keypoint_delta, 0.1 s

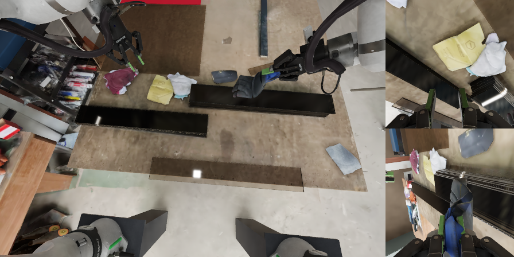R 243 492 390, -80 58 13, 57 81 -10, 20. L -232 491 448, 24 95 -21, 72 -3 69, 37. Camera 675, -4 93 36, 100 4 0

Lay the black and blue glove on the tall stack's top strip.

R522524498511515498489484502 L476517502489505502494504509
